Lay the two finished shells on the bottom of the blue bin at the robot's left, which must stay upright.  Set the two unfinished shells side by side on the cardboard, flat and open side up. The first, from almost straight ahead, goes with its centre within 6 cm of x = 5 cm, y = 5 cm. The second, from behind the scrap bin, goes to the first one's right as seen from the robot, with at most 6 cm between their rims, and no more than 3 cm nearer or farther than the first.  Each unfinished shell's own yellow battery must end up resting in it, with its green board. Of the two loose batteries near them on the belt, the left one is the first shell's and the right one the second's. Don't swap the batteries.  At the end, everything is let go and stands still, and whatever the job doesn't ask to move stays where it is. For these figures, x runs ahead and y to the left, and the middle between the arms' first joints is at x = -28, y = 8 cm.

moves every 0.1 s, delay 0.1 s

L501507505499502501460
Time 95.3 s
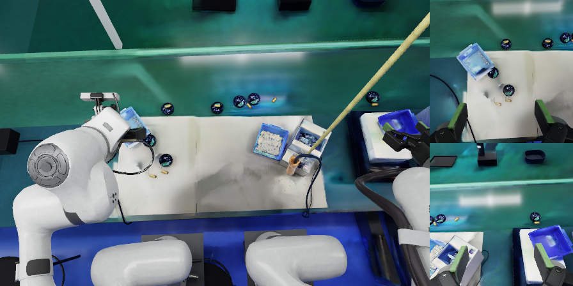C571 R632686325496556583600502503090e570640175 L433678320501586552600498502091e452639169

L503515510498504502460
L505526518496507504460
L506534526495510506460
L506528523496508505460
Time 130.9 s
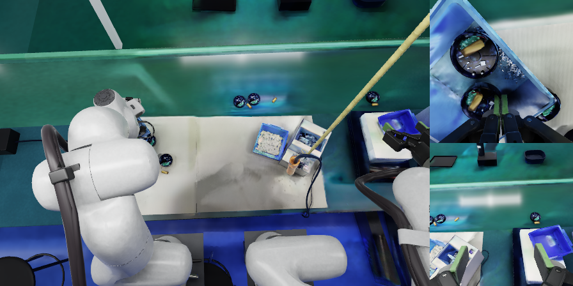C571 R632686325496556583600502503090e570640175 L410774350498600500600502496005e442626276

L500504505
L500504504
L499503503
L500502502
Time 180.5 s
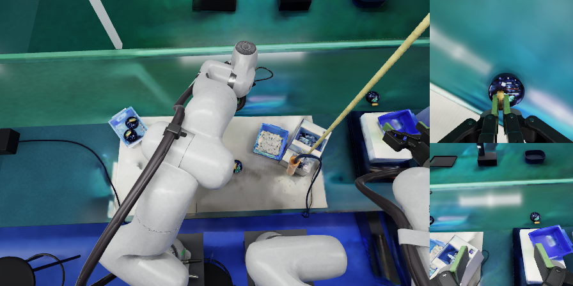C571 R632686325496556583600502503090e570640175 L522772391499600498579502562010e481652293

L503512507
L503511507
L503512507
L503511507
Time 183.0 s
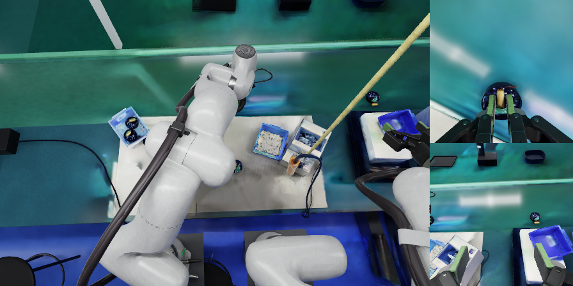C571 R632686325496556583600502503090e570640175 L523777393500600500579500562014e482656295

L499499498
L499499498
L499499498
L499499498
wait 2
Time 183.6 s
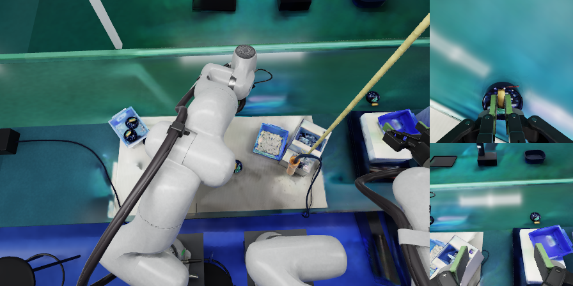C571 R632686325496556583600502503090e570640175 L523777393500600500579500562014e482656295

hold
L501495500
L501492501
L501489500
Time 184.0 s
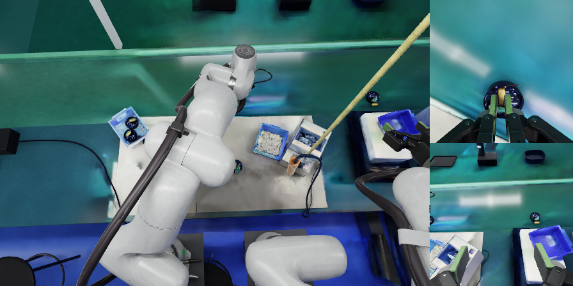C571 R632686325496556583600502503090e570640175 L523776393500600500579500562014e482655294

L500487500
L500489499
L499491498
L499495497499500501540
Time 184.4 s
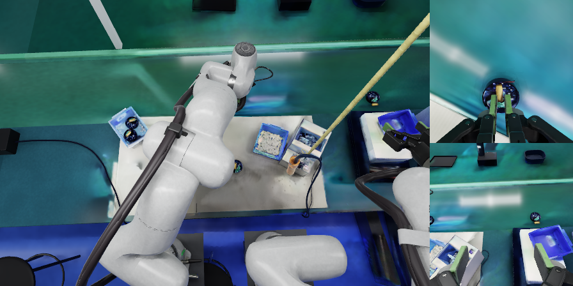C571 R632686325496556583600502503090e570640175 L523773393501600501579499562014e482654294

L500497497499500502540
L500499497499500502540
L501500498499500502540
L501501498498500502535
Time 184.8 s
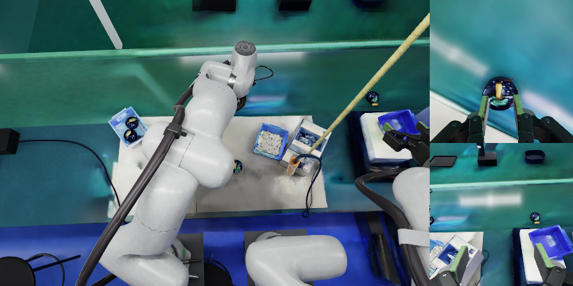C571 R632686325496556583600502503090e570640175 L524772393501600501579498562043e481653293

L502501498498500502525
L501507498498500502515
L501512498498500502505
L501515499
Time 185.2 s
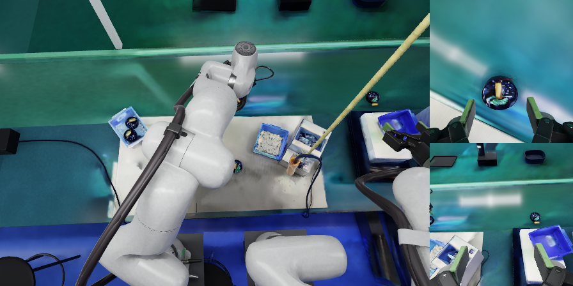C571 R632686325496556583600502503090e570640175 L524772393501600501579498562073e482653293

L501518500
L501519501
L502518503
L503517504
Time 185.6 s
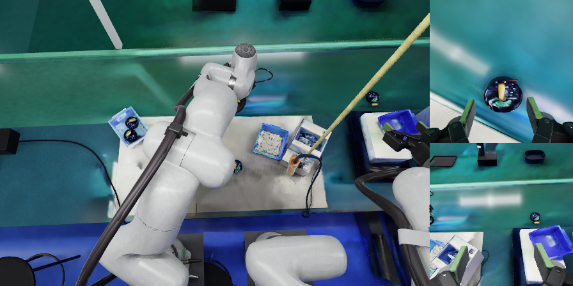C571 R632686325496556583600502503090e570640175 L523775392500600500579500562073e482654294

L504516506
L504516507
L505513507
L505511508
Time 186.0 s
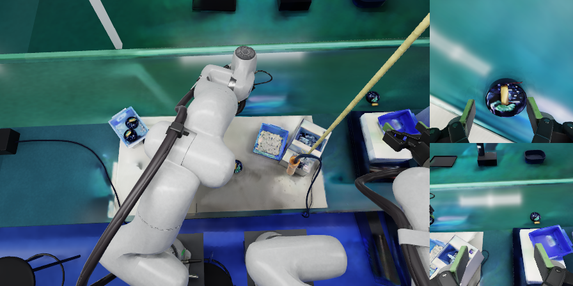C571 R632686325496556583600502503090e570640175 L523778391500600499579501562073e482655294

L505509508
L505507508
L505507508
L505507508
L504507508
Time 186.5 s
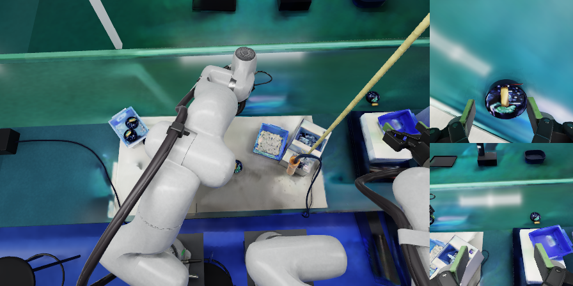C571 R632686325496556583600502503090e570640175 L523778391500600499579501562073e482656294

L504505507
L503503505
L501501503
hold
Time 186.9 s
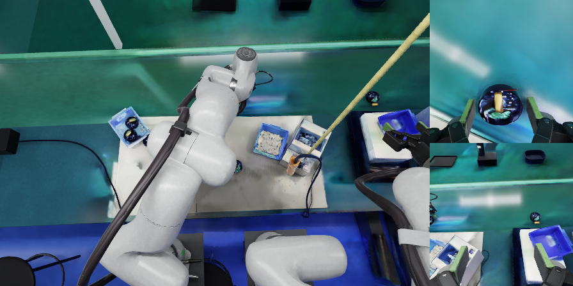C571 R632686325496556583600502503090e570640175 L524780393500600500579500561073e483658295

L498498499
L498498498
L498498498
L497498497
L497498497
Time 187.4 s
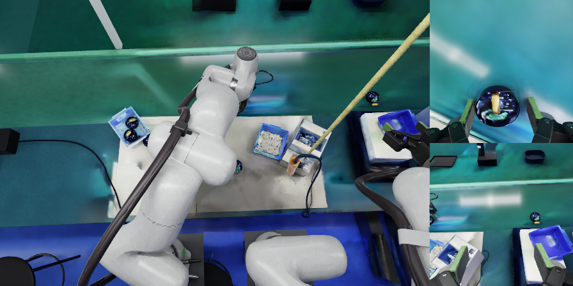C571 R632686325496556583600502503090e570640175 L525780393500600500579500562073e483659296

L497498497
L497498497
L497498497
L498498497500500501460
L498498497500500500460
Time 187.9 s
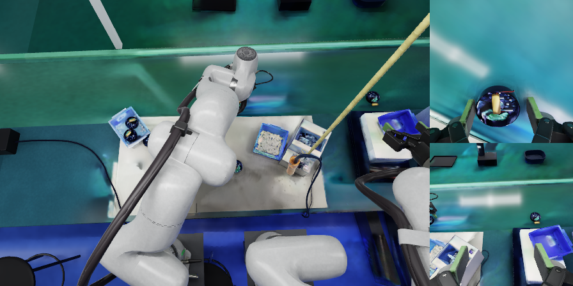C571 R632686325496556583600502503090e570640175 L524780393500600500579500562071e483659296

L498498497500500500460
L498498497500500500460
L498499497500500500460
L499499498500500500460
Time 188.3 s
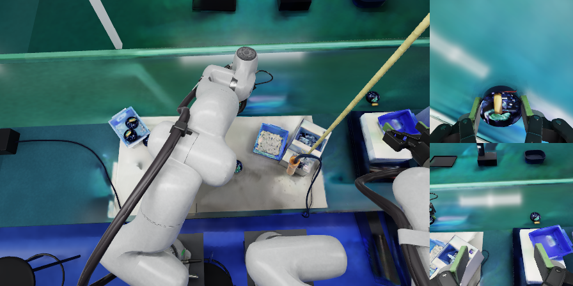C571 R632686325496556583600502503090e570640175 L524780393500600500578500562057e483658296

L500499499500500500460
hold
hold
hold
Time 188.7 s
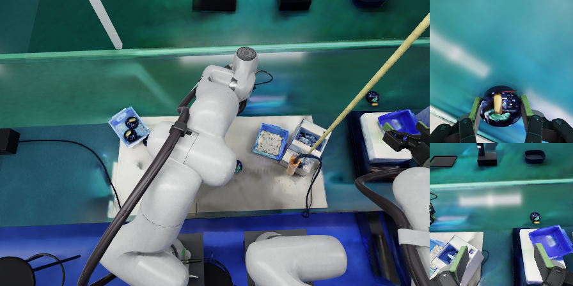C571 R632686325496556583600502503090e570640175 L524780393500600500578500562057e483657295

hold
L500491501
L500482500
L496470491
L492462481
L486470467
L482479456
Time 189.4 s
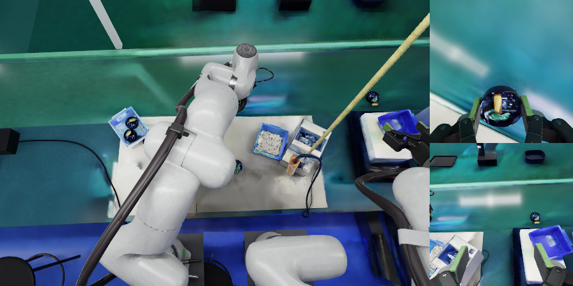C571 R632686325496556583600502503090e570640175 L523771391500600501578499562057e482651292

L479490449
L483496462
L484499463
L483499463
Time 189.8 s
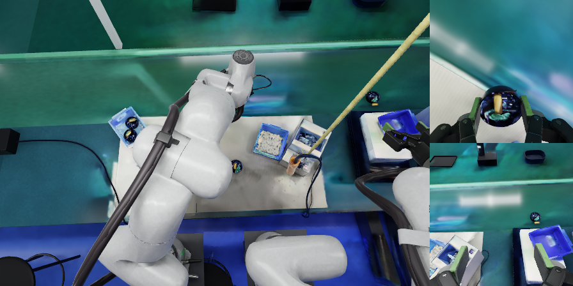C571 R632686325496556583600502503090e570640175 L519769379499600498578502562057e479642286

L482499459503501500490
L486498467503501500490
L486497465503501500490
L486496464503500499490
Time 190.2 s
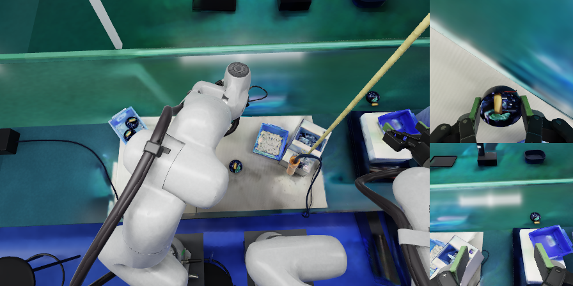C571 R632686325496556583600502503090e570640175 L515770367499600497578503562057e477635280

L484497460503500499490
L487496468503500499490
L486495467503501499490
L486495466504501499490
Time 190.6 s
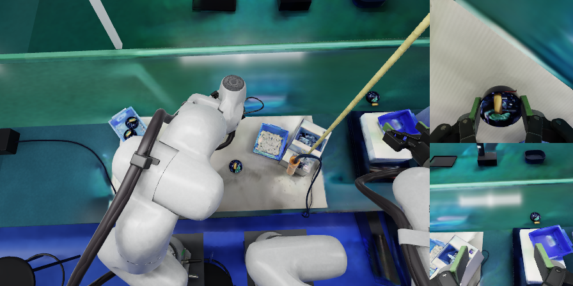C571 R632686325496556583600502503090e570640175 L510771355499600497578503562057e474630274

L485495462504501499490
L489495470504500499490
L488494469503500499490
L488494468503501499490
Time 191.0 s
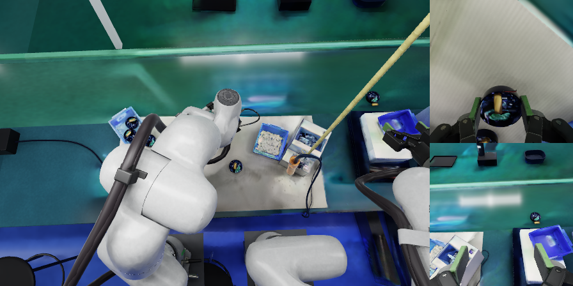C571 R632686325496556583600502503090e570640175 L506771342499600497578503562057e471624268

L486495464504501499490
L490495473504501499490
L490494472504500499490
L491493474504500499490
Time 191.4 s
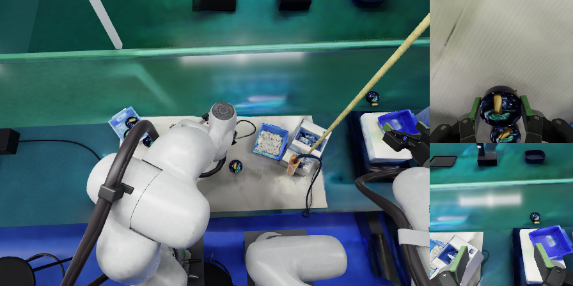C571 R632686325496556583600502503090e570640175 L501771331498600497578503562057e468621262

L491494475504501498490
L495494482504501498490
L496493486504501498490
L498493490504501498490
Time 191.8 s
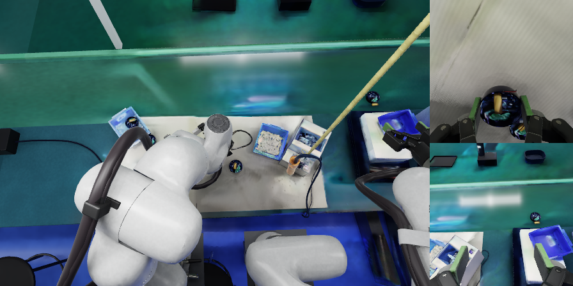C571 R632686325496556583600502503090e570640175 L498771322498600497578503562057e465618257

L500493493504500498490
L501494495503500499490
L502494497503500499490
L504494501504501499490
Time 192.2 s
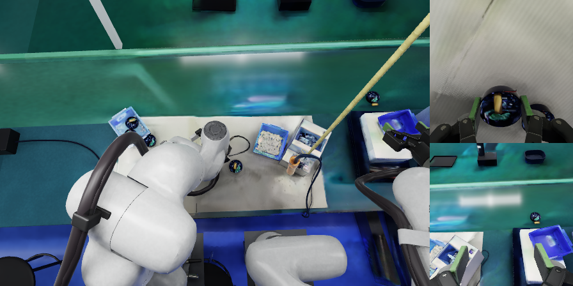C571 R632686325496556583600502503090e570640175 L496771317498600497578503562057e463617254

L504494503504501498490
L504495503504501498490
L503495502504501498490
L504495503503501498490
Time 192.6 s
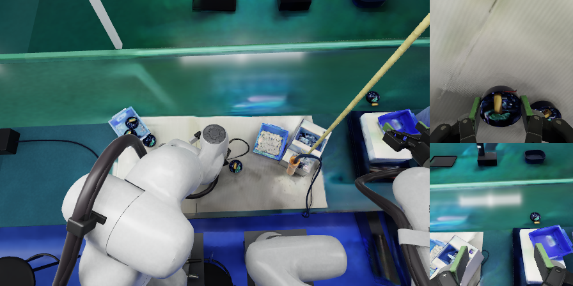C571 R632686325496556583600502503090e570640175 L495771315498600497578503562057e462616253

L505494505503501498490
L507494508503501498490
L507494510504501498490
L508495510504501498490
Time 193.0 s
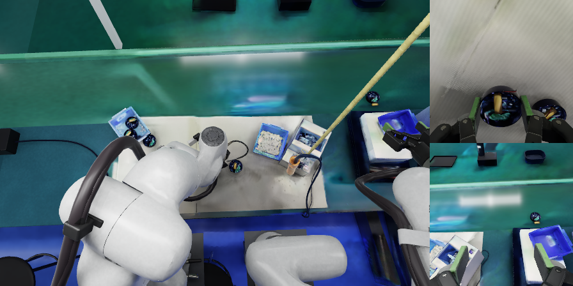C571 R632686325496556583600502503090e570640175 L494771313498600497578503562057e461616252

L508495510504501499490
L506496508
L504497506
L503498505
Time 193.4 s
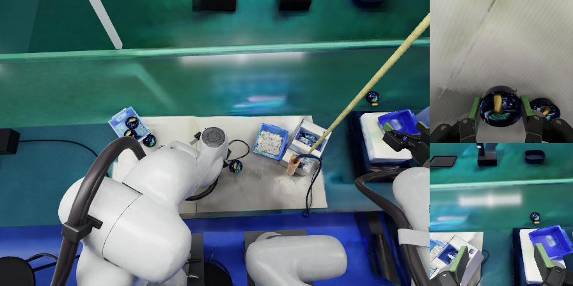C571 R632686325496556583600502503090e570640175 L496770315499600500579501561057e461616252

L501499504
L501500503
L500501502
hold
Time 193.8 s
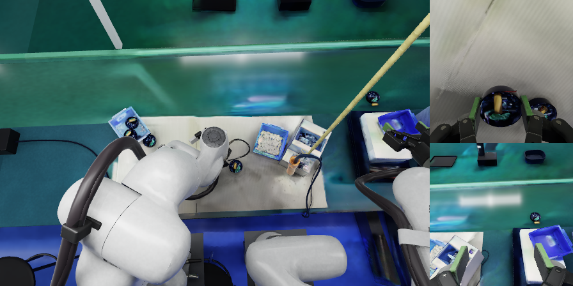C571 R632686325496556583600502503090e570640175 L496770316499600501579500561057e461615252

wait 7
L500507500
L500513500
L501516501
L501517501
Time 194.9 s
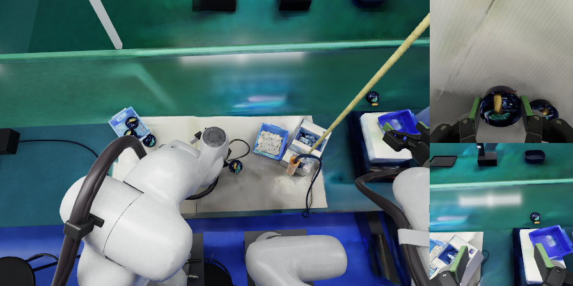C571 R632686325496556583600502503090e570640175 L496771316499600500579501562057e462616253

L502516501
L503512501
L504510501
L504510501
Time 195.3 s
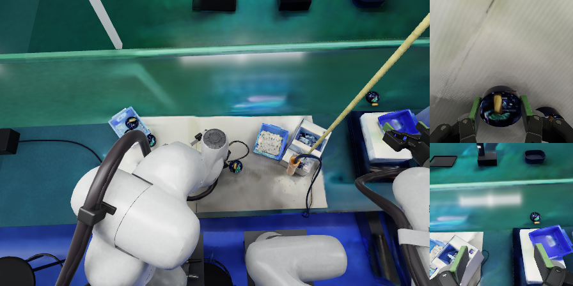C571 R632686325496556583600502503090e570640175 L495775316498600500579502561057e465618257

L504509501
L504509500
L504508500
L505506499
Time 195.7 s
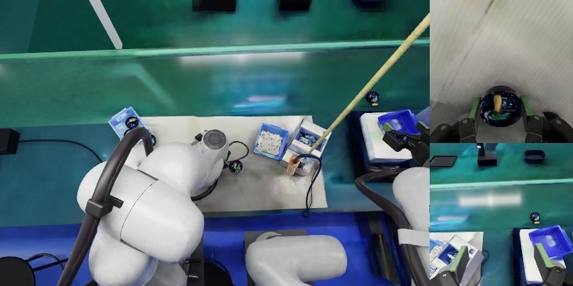C571 R632686325496556583600502503090e570640175 L495778316498600500579502562057e466619259

L505504499
L505502499
L504501500
L504500500
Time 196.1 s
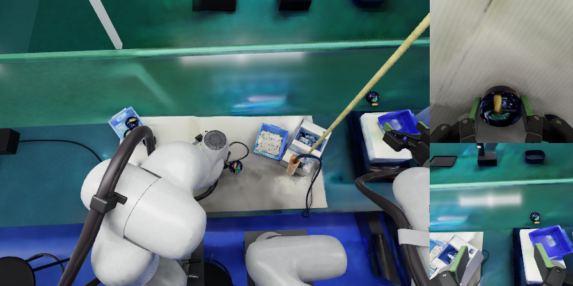C571 R632686325496556583600502503090e570640175 L495779316498600500578502562057e467619260

L503500500
hold
hold
L498500500
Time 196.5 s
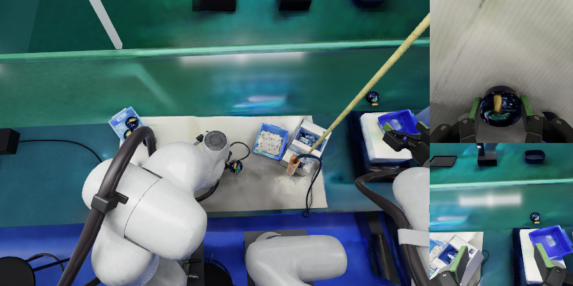C571 R632686325496556583600502503090e570640175 L497779316499600501579500562057e467619260

L498500500
L498500500
hold
hold
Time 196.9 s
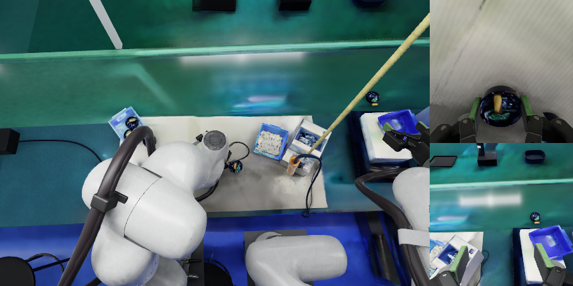C571 R632686325496556583600502503090e570640175 L496779316499600501579500562057e467620260

hold
L500500499499500500516
L500500499499500500516
L499500499499500500516
